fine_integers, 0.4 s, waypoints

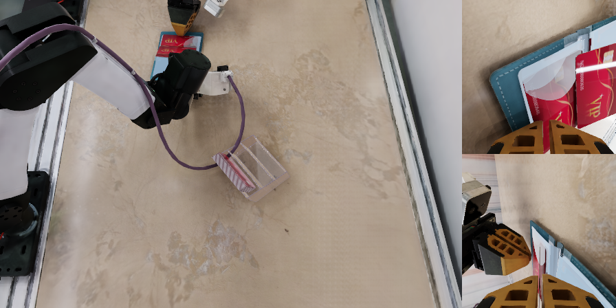R 315 52 39, 13 90 -41, -4 -41 -91, 0. L 285 155 22, -19 -63 -75, -22 -72 66, 0. Camera 382 -537 753, 2 44 -90, 100 -3 1
31530,5163,3874,-19885,1233,-1043,0,28541,15512,2208,24033,-3507,-1287,0

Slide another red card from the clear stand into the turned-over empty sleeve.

31437,5680,3685,-19909,1338,-1113,0,27809,16996,-268,25082,-3577,-1872,0
